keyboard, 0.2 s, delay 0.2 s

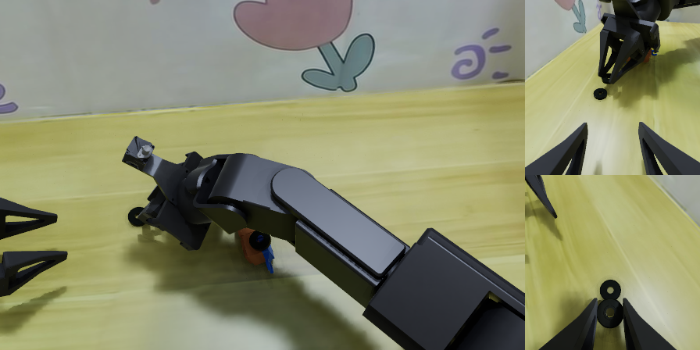R -140 719 407, -69 68 25, 34 0 94, 25. L -250 695 354, 87 35 35, 38 0 -93, 51. Camera 755, 0 84 54, 100 0 0

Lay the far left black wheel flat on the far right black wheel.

R> a6 f2 x25
